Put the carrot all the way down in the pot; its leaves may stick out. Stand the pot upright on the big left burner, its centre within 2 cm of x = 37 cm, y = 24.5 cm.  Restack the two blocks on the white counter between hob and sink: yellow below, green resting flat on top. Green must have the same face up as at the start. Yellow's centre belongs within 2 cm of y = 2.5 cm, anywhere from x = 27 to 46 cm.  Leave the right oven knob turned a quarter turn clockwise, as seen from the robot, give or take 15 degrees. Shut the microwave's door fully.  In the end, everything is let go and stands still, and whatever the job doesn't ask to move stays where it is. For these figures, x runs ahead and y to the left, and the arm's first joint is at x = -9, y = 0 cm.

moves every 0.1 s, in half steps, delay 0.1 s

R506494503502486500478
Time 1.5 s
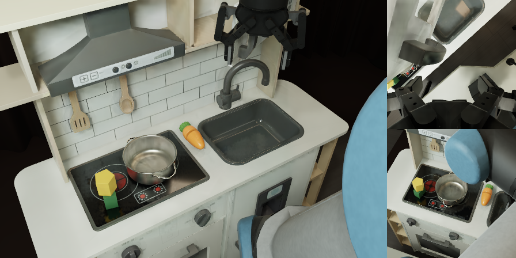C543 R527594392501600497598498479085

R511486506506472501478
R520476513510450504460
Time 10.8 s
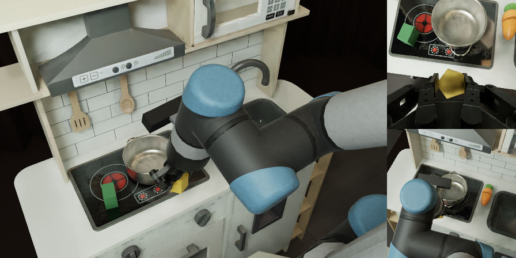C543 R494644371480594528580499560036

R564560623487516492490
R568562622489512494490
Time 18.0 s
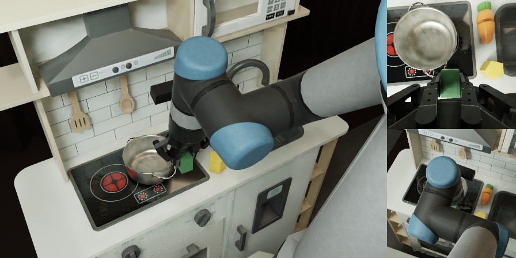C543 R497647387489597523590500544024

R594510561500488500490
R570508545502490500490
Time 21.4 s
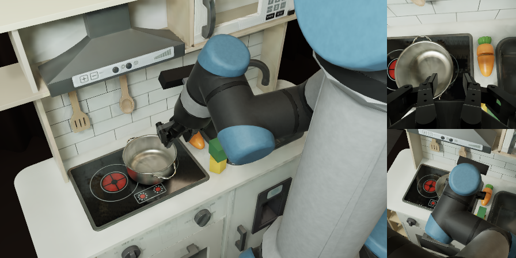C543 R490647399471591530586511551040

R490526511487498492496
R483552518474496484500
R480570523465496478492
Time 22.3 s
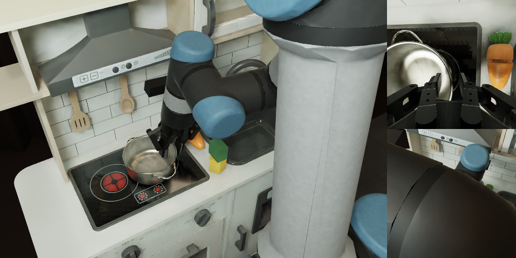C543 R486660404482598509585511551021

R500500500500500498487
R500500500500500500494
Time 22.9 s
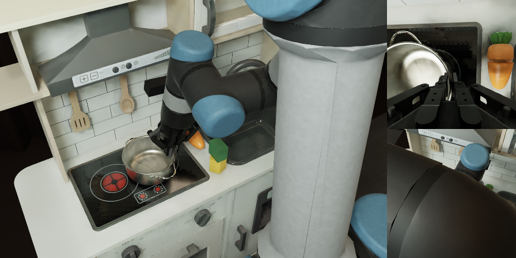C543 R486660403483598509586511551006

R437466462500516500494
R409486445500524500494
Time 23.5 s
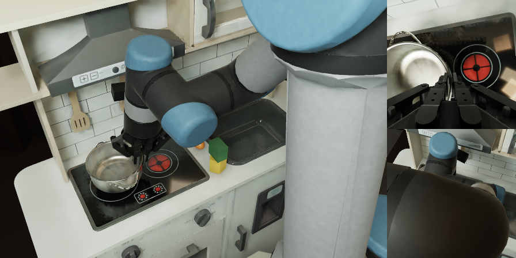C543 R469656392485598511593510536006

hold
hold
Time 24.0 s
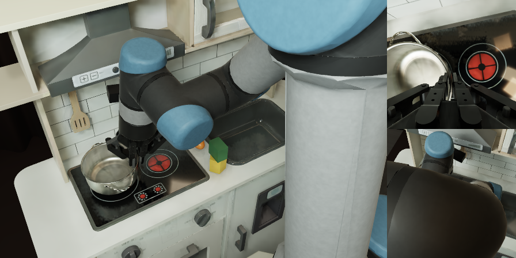C543 R467657392485598511593511535006

R500518500
R500510500500500500534
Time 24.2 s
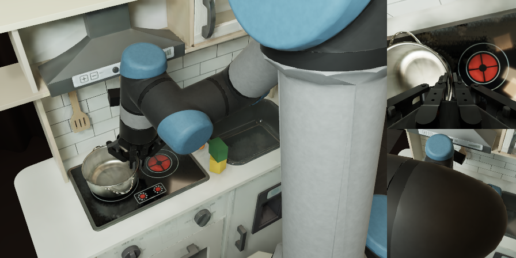C543 R467659392484598512593511535006

R500506498500500500534
R500502498500500500533
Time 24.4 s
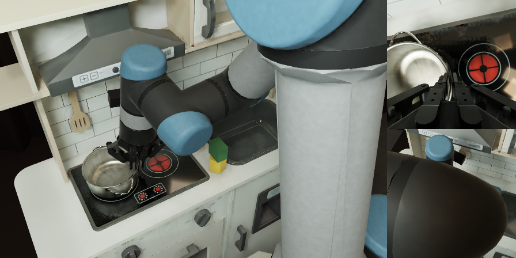C543 R467659392484598512593511535013

R502502498500500500520
R502502498500500500507
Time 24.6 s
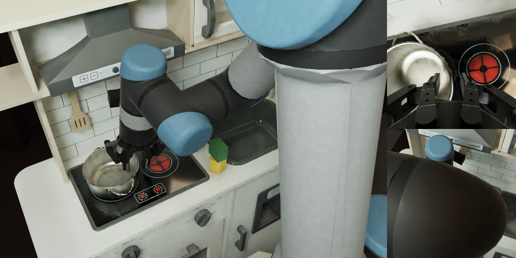C543 R467659392484598512593511535036

hold
hold
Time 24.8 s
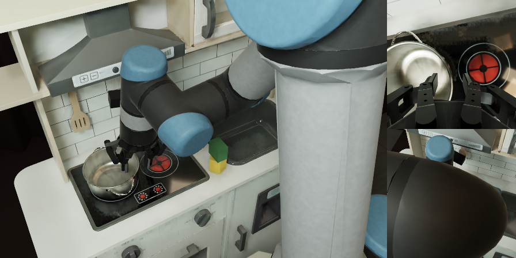C543 R467660392484598512593511535040

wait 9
R506472487514502504500
R512442476529502511500
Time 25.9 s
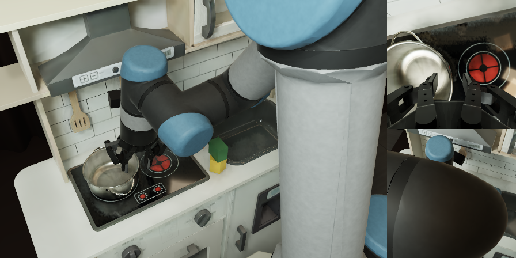C543 R468659392484598513593511535040

R539414486542500515508
R560408505544496515508
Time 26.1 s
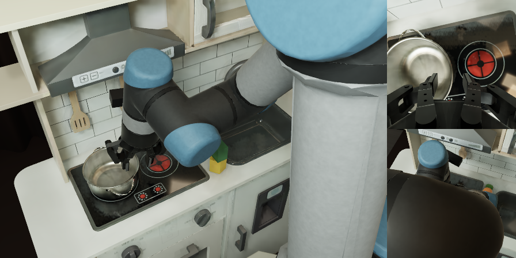C543 R469654389481596522593510535040

R591438551530488505518
R607472583515480496511
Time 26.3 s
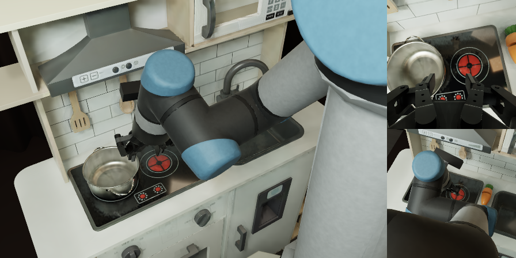C543 R475646391477591534592509538048

R615510609504478488513
R613524607504478490500
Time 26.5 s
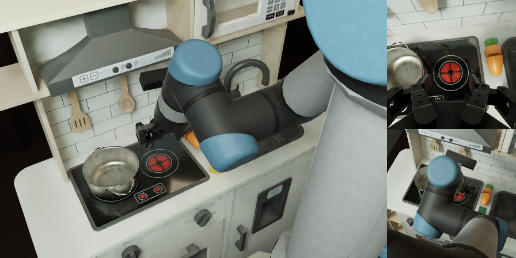C543 R486645399476590536589506545059

R592530585504482490500
R573528566503486494500
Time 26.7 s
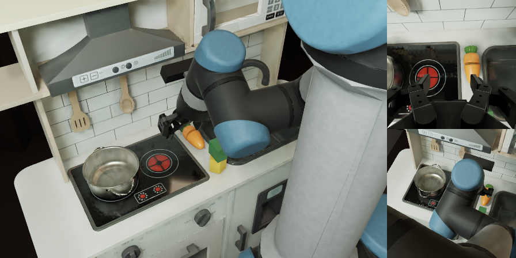C543 R495647409477591535586502550062

R536516532503492496500
R516506515
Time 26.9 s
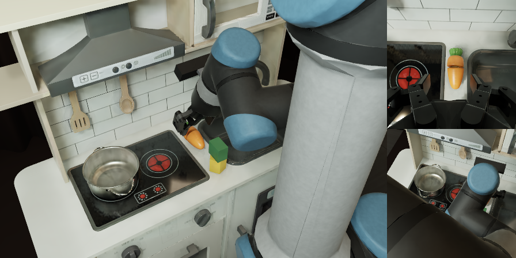C543 R501649414477591535584500554062

hold
hold
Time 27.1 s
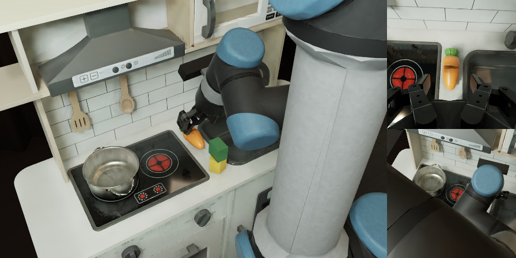C543 R502650415477591535584500555062

hold
R492524511
R486550522500502500500
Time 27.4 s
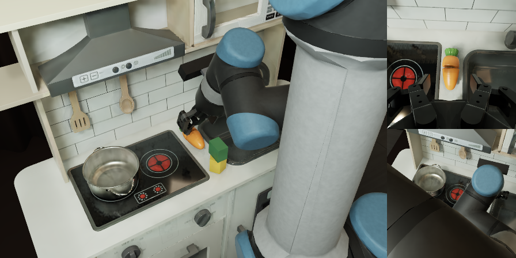C543 R502650415477591535584500555062

R482568528500504500492
R484564528500504500492
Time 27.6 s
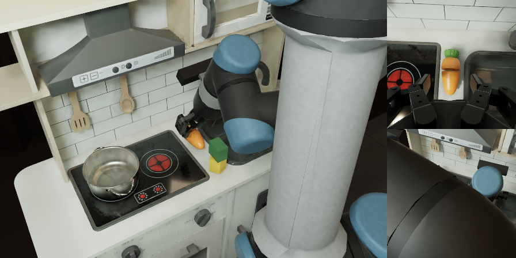C543 R501655417477591536584500554061

R487542520500502500493
R492524513
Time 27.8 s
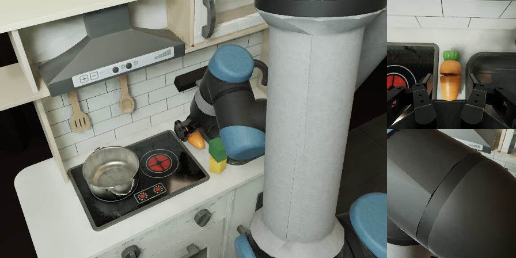C543 R500661419478591536585500553054

R495506505500500500460
R497502504500500500460
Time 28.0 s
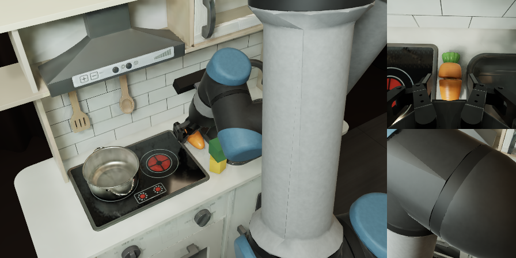C543 R499662420478591536585500553052

R500498502500500500460
R500498502500500500465
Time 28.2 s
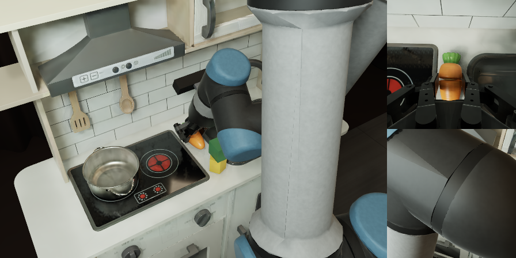C543 R499663420478591536585500553035

R500500502500500500466
R498500502500500500466
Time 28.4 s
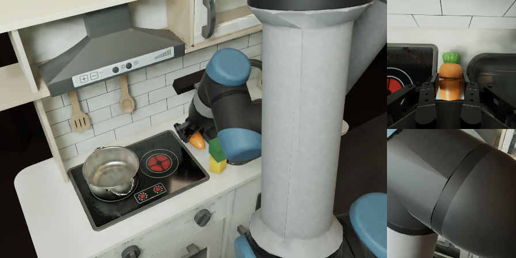C543 R499663420478591536585500553034

R500500500500500500466
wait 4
R502474488
R504448476
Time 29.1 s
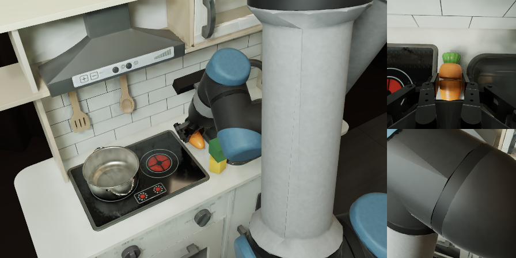C543 R499662420478591535585500553034

R486416447
R467406426
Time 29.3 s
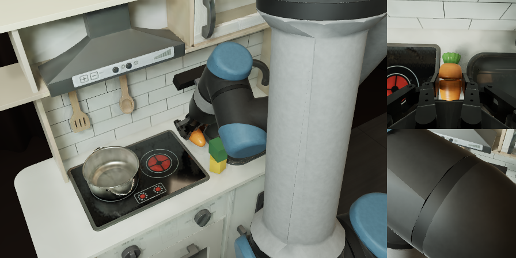C543 R499657417478591535585500553034

R432424406
R410452401
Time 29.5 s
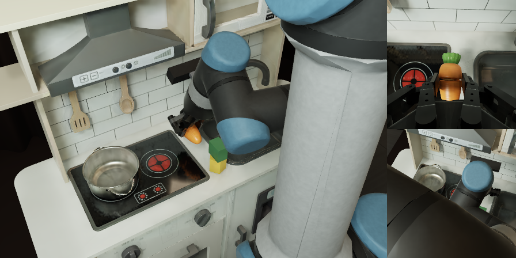C543 R495648410478591536585500553034

R385482407
R377490416
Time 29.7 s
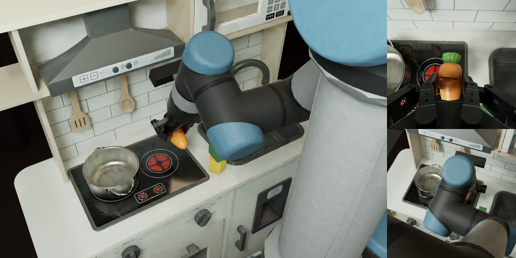C543 R486645401478591535585500553034

R371504431
R370510437
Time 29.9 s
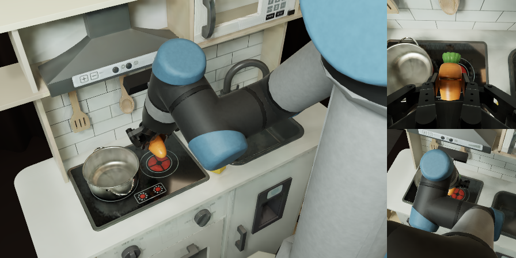C543 R475644394478591536585500553034

R392514455
R416512465
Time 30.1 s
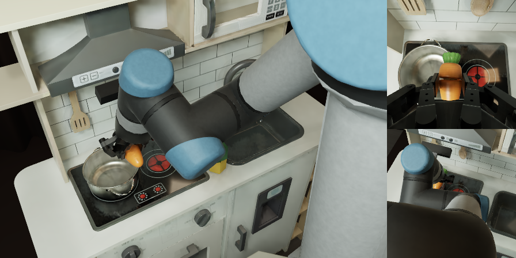C543 R463645389478591536585500553034

R458508483
R483504493
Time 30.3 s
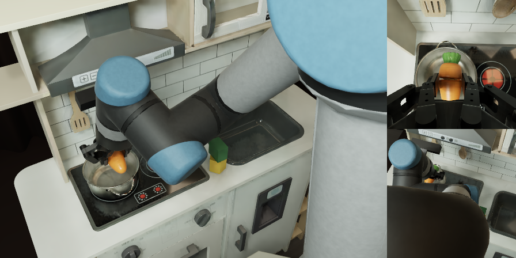C543 R457646386477591536585500553034

hold
hold
